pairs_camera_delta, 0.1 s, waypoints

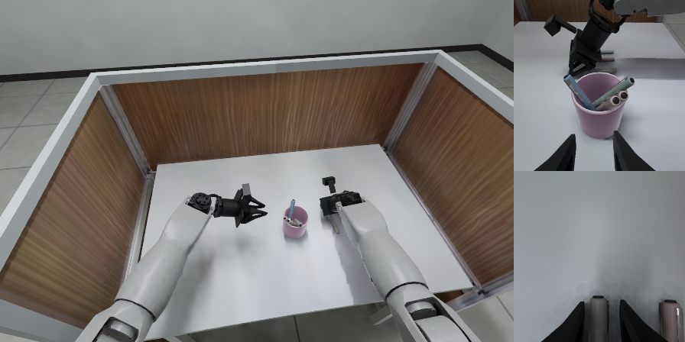R 276 136 1025, -13 14 98, 97 -19 16, 28. L 19 130 845, 92 11 37, 17 74 -65, 29. Base. Camera 879, -1 -66 -75

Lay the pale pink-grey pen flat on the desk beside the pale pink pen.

R: position x=-10 y=-20 z=-22 rotation rx=-0.1 ry=+0.1 rz=-0.1 grip=+1 | L: position x=+0 y=+1 z=+1 rotation rx=-0.2 ry=-0.2 rz=+0.1 grip=+1 | base forward=+0 left=+0 turn_left=+0.0
